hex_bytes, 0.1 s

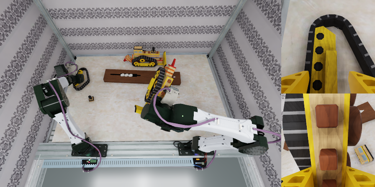R 85 580 301, -5 52 85, 91 37 -17, 31. L -472 804 599, 2 71 71, 100 0 -3, 47. Camera 848, -1 87 49, 100 1 0

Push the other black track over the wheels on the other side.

800800800800800800FFF7FC7F87F68008008007D9
